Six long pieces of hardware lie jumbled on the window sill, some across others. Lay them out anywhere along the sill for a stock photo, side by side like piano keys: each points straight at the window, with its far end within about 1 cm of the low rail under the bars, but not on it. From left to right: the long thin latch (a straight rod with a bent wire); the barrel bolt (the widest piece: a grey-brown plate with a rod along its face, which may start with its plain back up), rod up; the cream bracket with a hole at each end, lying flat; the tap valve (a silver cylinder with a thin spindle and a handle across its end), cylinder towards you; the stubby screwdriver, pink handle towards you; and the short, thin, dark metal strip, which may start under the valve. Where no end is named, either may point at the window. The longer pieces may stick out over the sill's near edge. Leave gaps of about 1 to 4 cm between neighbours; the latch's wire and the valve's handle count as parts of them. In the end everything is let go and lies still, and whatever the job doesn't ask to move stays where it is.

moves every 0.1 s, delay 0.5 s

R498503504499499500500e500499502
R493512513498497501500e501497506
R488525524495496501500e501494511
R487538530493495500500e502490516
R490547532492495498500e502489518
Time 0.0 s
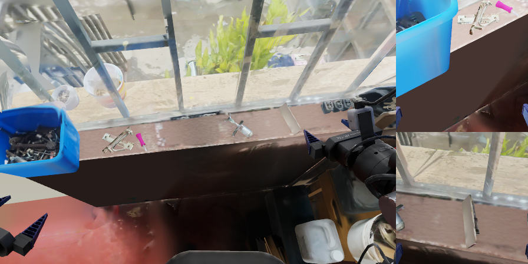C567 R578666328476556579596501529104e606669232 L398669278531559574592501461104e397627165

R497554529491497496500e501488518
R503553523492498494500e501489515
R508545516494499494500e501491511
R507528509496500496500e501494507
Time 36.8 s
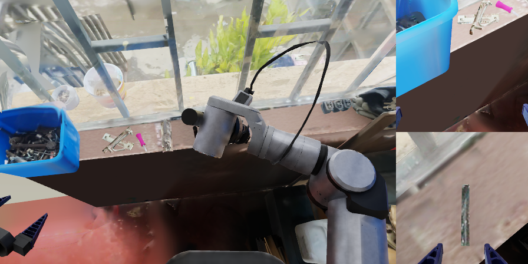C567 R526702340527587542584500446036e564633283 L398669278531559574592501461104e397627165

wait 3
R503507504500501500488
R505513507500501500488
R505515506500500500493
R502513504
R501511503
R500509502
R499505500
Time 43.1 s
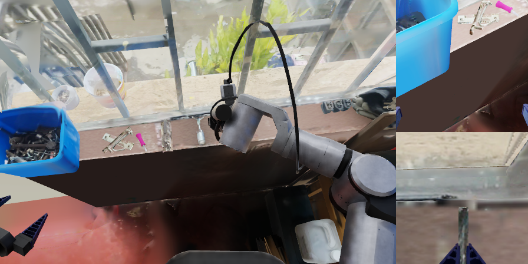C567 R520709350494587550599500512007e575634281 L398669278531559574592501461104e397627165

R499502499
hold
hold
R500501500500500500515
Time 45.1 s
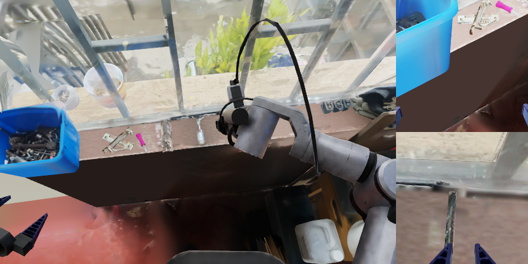C567 R527698346485584552597501525021e589628274 L398669278531559574592501461104e397627165

R525479495505493501500
R508493500e505502493
R498500499e501505500
hold
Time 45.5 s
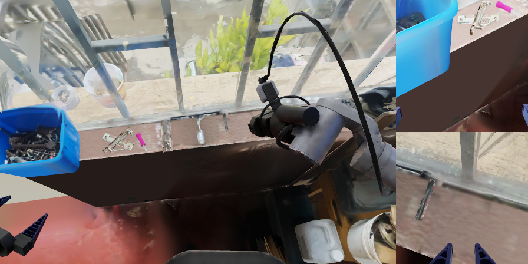C567 R546682342466576555586501551021e608620259 L398669278531559574592501461104e397627165

hold
hold
Le500500500
L501501500499500499500e499501501
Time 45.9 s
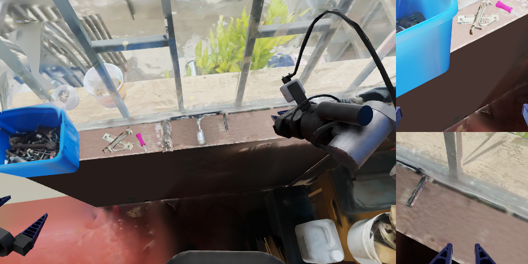C567 R551678341465574557585500553021e614617252 L398669278531559574592501461104e397627165

L503501501499499497500e499502501
L505502501498498496500e498504502
L506503501497498495500e498505502
L509504501497498494500e497506503
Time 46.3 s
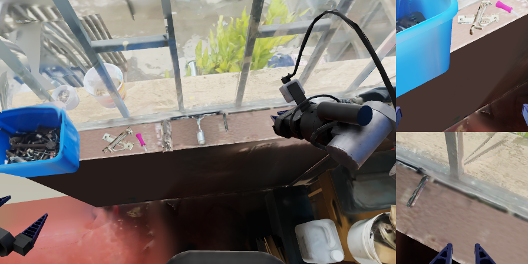C567 R550678341465575556585500553021e614618252 L398669278531559574592501461104e397627165

L510504501496498493500e497507504
L511504501496497492500e496508505
L511504502495497491500e496508505
L513505502494497490500e495509507
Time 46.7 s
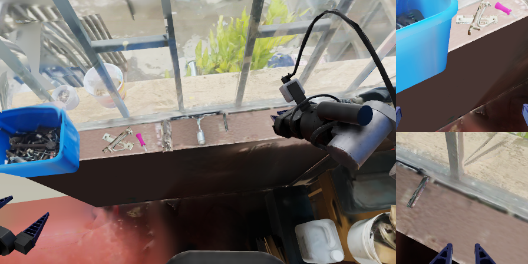C567 R550678341464574557585500553021e614618252 L400670279532560573593495463104e397628166

L513506503494496490500e495510507
L514506502493495489500e495511507
L515506501492495489500e495511508
L515505502492495489500e494511509
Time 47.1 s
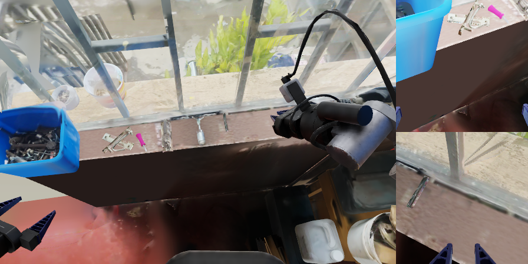C567 R550678341464574557585500553021e614618252 L404672279536560571593482468104e395631168

L516505502491495489500e494511511
L516506502491495489500e494512512
L516506503490494489500e494512512
L516506502489494489500e494511513
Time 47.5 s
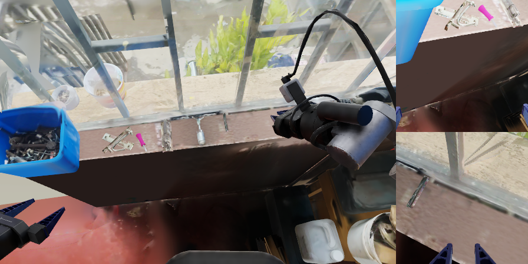C567 R550678341464574557585500553021e614618252 L409674280540561568591464479104e393635171

L516505502489494490500e494511513
L515505502489493490500e494512514
L515505503489492490500e495512514
L514505503488492491500e494511515
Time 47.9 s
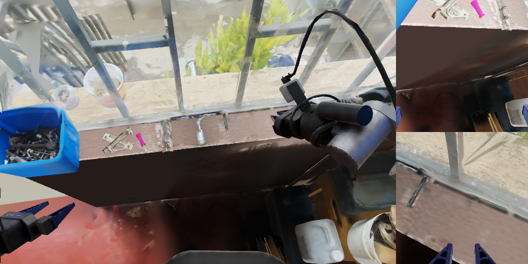C567 R550678341464574557585500553021e614618252 L415677281545563563584447494104e391640175

L514504502487492492500e494510517
L513504502488491492500e495510516
L512504503488491493500e496509516
L511504503488490493500e495508517
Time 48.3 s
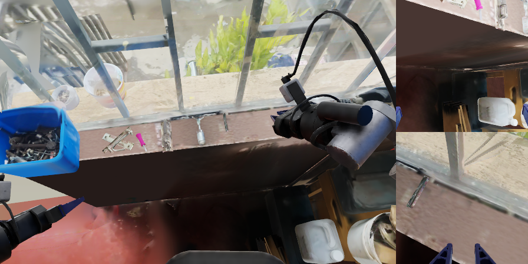C567 R550678341464574557585500553021e614618252 L421679282548566558574434514104e388645180

L510503503488490494500e496508517
L509503503488490495500e496508518
L508502504489489496500e496507518
L508502504489488496500e497506518
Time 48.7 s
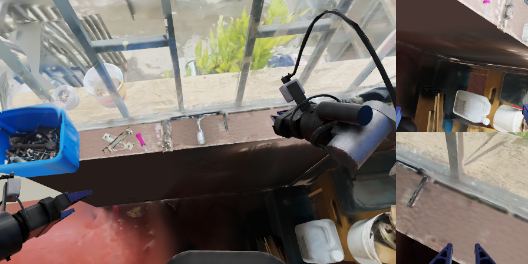C567 R550678341464574557585500553021e614618252 L426681283548571551562431537104e386649187

L507502504489488496500e497505518
L505502504490488497500e497504518
L504501504490488497500e497504517
L504500504491488497500e498503518
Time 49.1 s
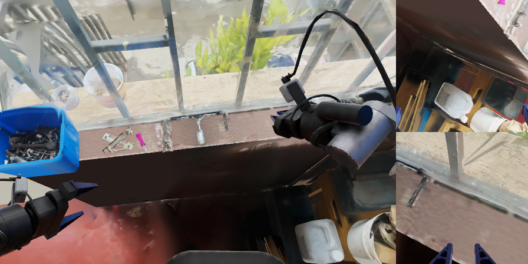C567 R550678341464574557585500553021e614618252 L430682284546576546548435559104e385652194

L502500506492488498500e498502517
L502500505492488499500e498501517
L502499505493487499500e498501517
L501499505494488499500e499501515
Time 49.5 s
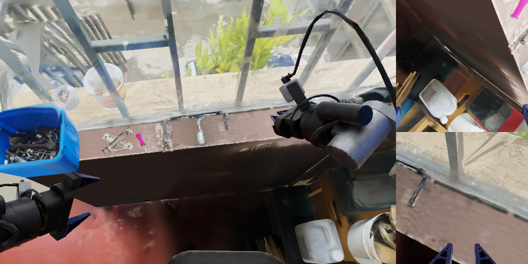C567 R550678341464574557585500553021e614618252 L432683286542580542530444577104e384654201

L500499505494488499500e499500515
L500498505494488499500e499500515
L500497505495489499500e499500514
L499497505496489500500e500499512
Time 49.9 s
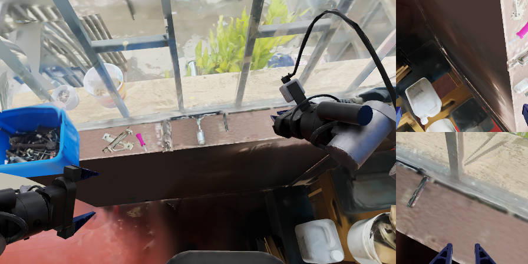C567 R550678341464574557585500553021e614618252 L432683288536584540512453587104e383655208

L498498505497490500500e500499510
L499498504498491500500e500499509
L499498504497491499500e500499509
L499497503498493499500e500499509
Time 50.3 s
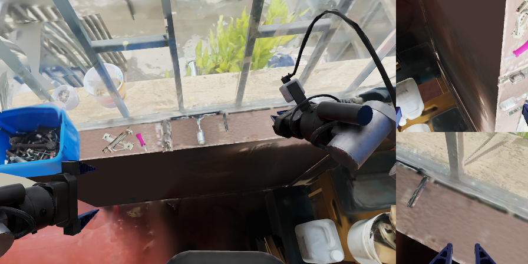C567 R550678341464574557585500553021e614618252 L432683290531587539495461592104e383655213

L498498503498493500500e500499507
L498498503499494500500e500499506
L499498502499496500500e500499505
L499499501499497500500e500499504
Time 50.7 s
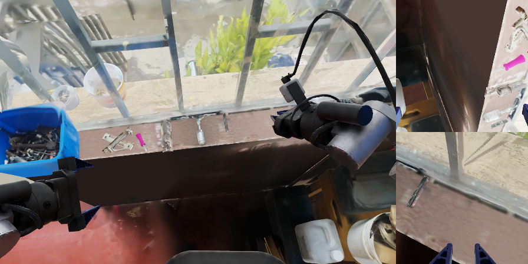C567 R550678341464574557585500553021e614618252 L432682292526588539481465592104e382655217

Le500499502
Le500499501
hold
hold
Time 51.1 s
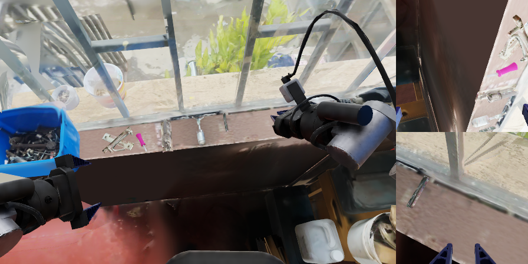C567 R550678341464574557585500553021e614618252 L431681293524589540473467590104e382654220

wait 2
L500500501500498500500e500500502
L501501504498496498500e501501505
L504503508496494494500e503504509
L505505513495489491500e504506513
L507507517493486490500e506507517
L510508519491485489500e508507523
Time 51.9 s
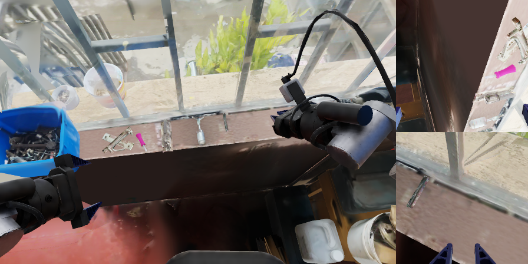C567 R550678341464574557585500553021e614618252 L431681294522589540470467590104e383655221

L513510521489483488500e510507526
L515512523487481488500e512506530
L517514523485481489500e514505533
L520516523483480491500e516502535
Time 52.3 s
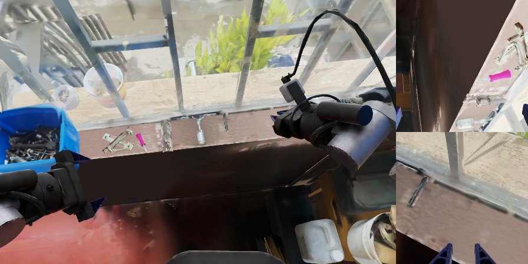C567 R550678341464574557585500553021e614618252 L433683299527589537455478586104e384656226

L521517523483479493500e517500536
L522517522483479495500e519498536
L522518520482479498500e521495536
L521517520483479501500e523492536
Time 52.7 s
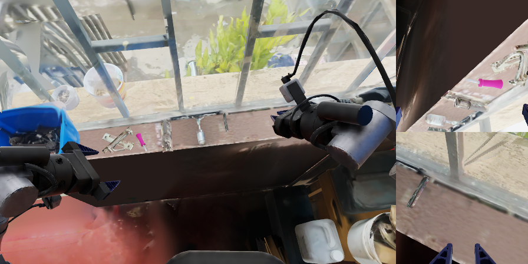C567 R550678341464574557585500553021e614618252 L439688308533590528431504572104e389659237

L518515519485479503500e523489534
L515514517486479505500e523487531
L511512515488479508500e524486529
L507509515490479509500e523484526
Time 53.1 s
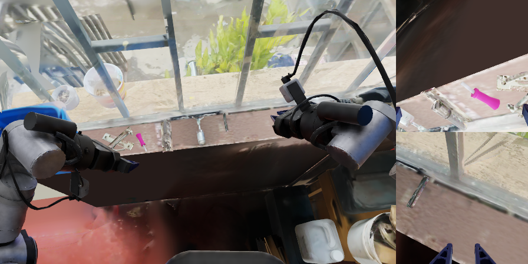C567 R550678341464574557585500553021e614618252 L447695317533593514413525542104e397658252

L504506515493480510500e522483523
L500504514495481511500e521484520
L499501512497484510500e519485516
L497499512498486509500e516486513
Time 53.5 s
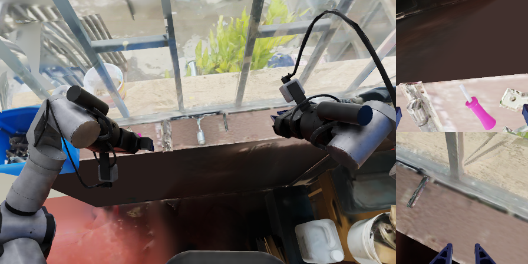C567 R550678341464574557585500553021e614618252 L453701324523597504403523506104e406653265

L496498510499488507500e513488510
L497498507500491505500e509492506
L498499504500495503500e505496504
Le503498502
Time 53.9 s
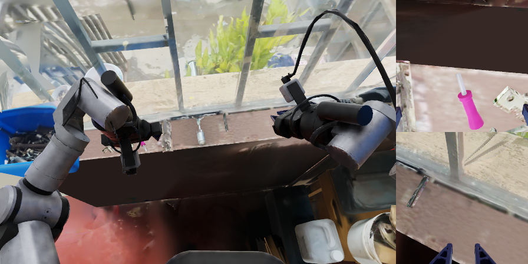C567 R550678341464574557585500553021e614618252 L454703330508600500403508477104e414647273

hold
hold
hold
hold
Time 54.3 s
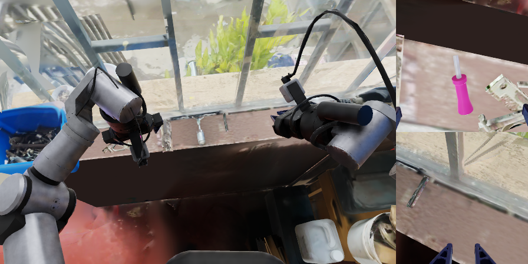C567 R550678341464574557585500553021e614618252 L453702333501600500407501465104e418643277

L501504500500500500460
L500507501500500500460
L500509501500500500460
L500508501500500500460
L500508500500500500473
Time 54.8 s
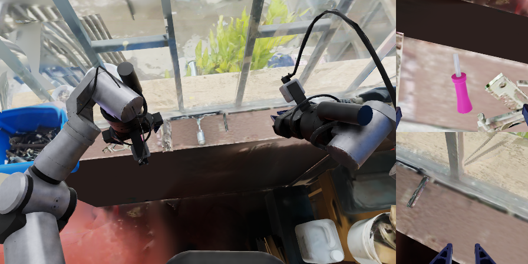C567 R550678341464574557585500553021e614618252 L452702333500600500407500464104e419643277

L499507500500500500489e497496500
L500507500e497495500
L498504502
L500504501
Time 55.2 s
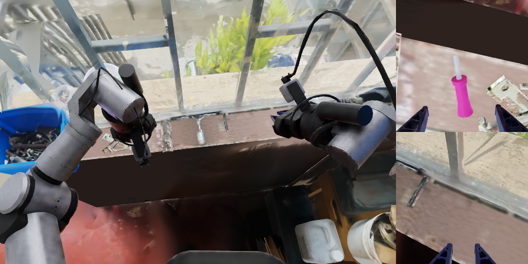C567 R550678341464574557585500553021e614618252 L453705333500600500407500464043e419643277

L500504501
L500504501
L500504501
L500503500
